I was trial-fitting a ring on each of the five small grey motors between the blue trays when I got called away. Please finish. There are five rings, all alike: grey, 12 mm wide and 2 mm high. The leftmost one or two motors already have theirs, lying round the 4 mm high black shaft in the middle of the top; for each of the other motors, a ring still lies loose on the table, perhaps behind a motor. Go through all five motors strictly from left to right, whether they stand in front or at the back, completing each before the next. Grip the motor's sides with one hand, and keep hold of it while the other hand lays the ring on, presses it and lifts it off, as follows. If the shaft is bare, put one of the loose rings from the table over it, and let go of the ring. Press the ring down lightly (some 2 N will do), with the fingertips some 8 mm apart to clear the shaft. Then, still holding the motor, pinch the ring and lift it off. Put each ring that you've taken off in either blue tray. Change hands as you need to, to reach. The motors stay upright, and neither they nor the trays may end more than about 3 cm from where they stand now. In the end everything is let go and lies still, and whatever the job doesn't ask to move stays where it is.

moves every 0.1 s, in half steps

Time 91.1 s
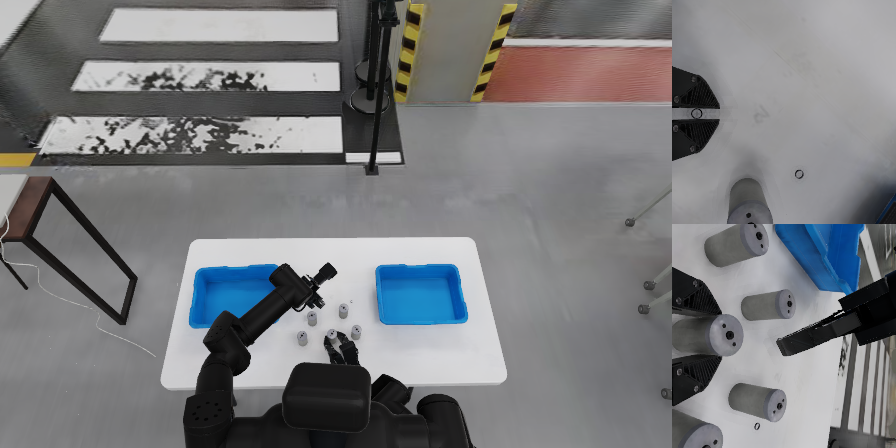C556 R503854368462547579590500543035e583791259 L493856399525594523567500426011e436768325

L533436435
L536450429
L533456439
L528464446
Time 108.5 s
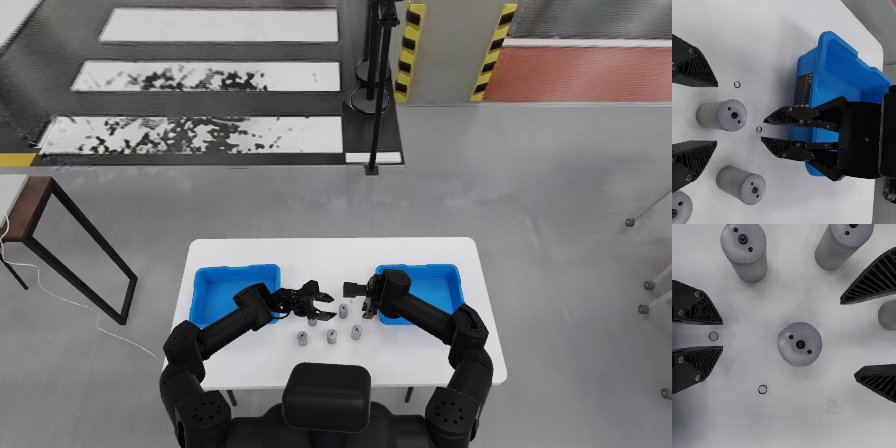C556 R534856389482598500498500600020e590758326 L505844389575564516520501402051e410765317

R498512498 L498504498
R498506500 L498504498
L498504498
L498504496
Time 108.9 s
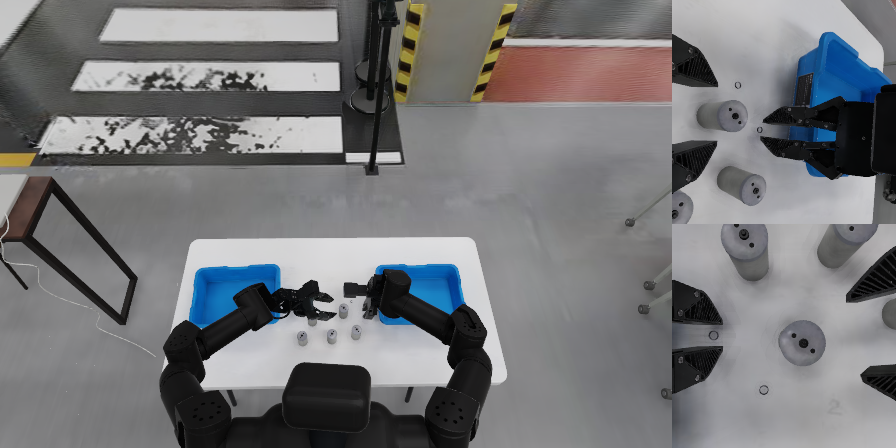C556 R534857389482598500498500600020e589759327 L505844389575564516520501402051e410765317

R496500498 L498504496
R496500498 L500502496
L500502496
L500502498
L498504498
L498504498
L498504498
L498502496
L500502496
hold
L498504498
L498504498
R498506500 L498504498
R494512500 L500502496
R496512500 L500502496
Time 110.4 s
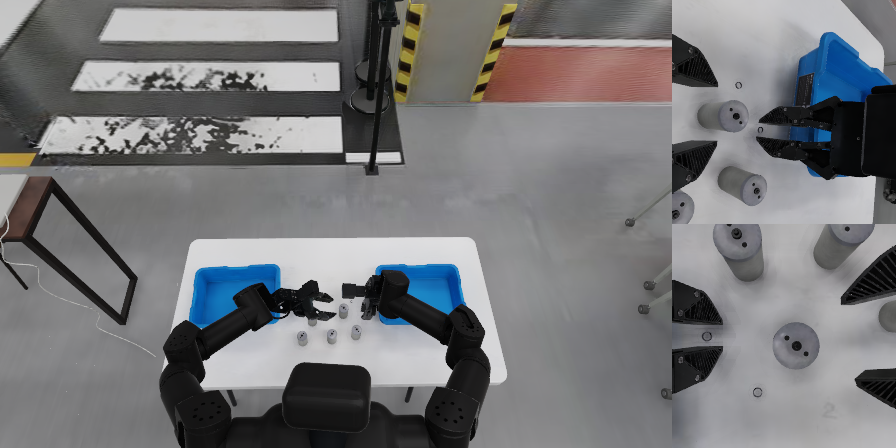C556 R533858389482598499497500600020e588759327 L505844389575564516520501402051e410765317

R500510500
R504510502
R504510502
R502510502
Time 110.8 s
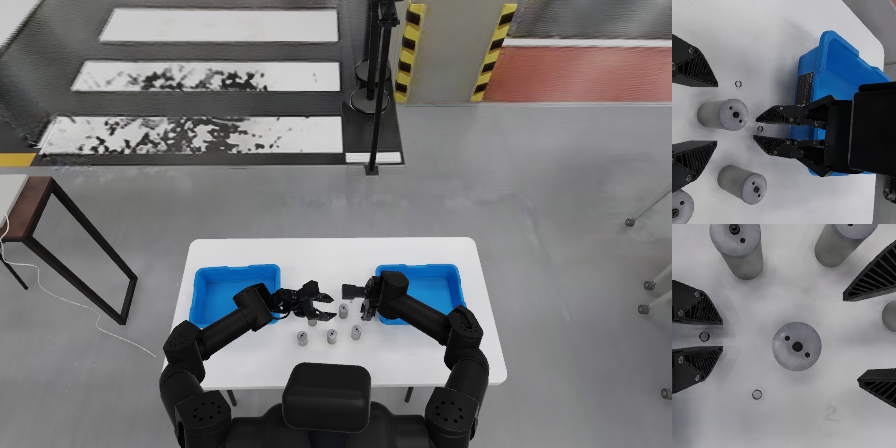C556 R533860389482598499497500600020e587760327 L505844389575564516520500402051e410765317

R502506502
R502504500
R504504502
R504504502
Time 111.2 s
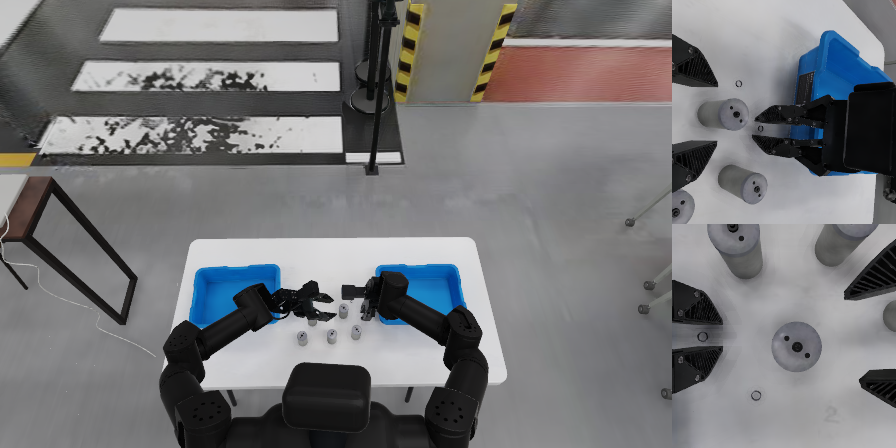C556 R533861389482598499497500600020e587760327 L505844389575564516520500402051e410765317

R502504502
hold
hold
R502504500
R502504500
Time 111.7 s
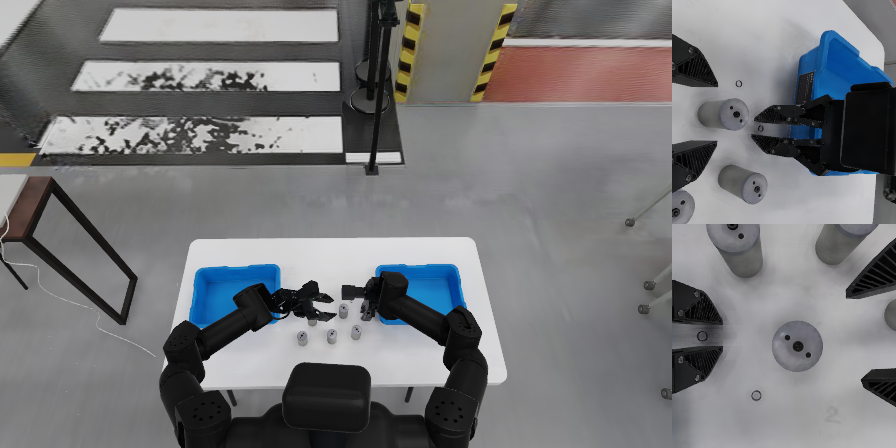C556 R533861389482598499497500600020e587760327 L505844389575564516520500402051e410765317

hold
R502502502
hold
R502502500
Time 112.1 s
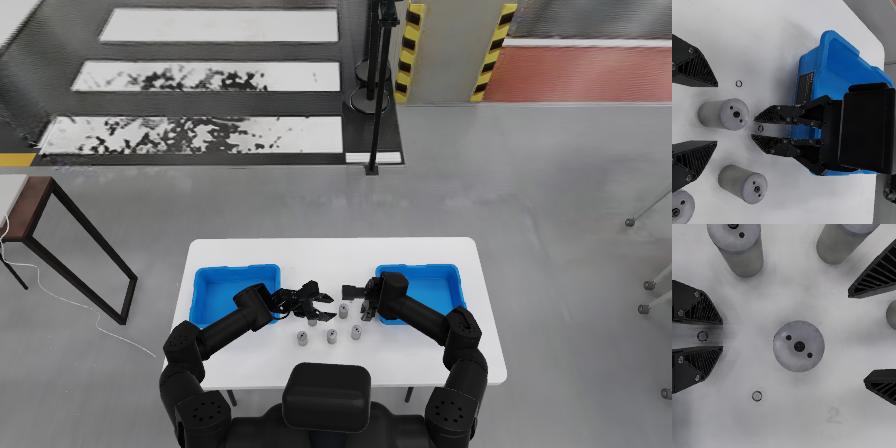C556 R533862389482598499497500600020e587760327 L505844389575564516520500402051e410765317

R500502500
R500504500
hold
hold
hold
R500500500
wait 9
L518520502
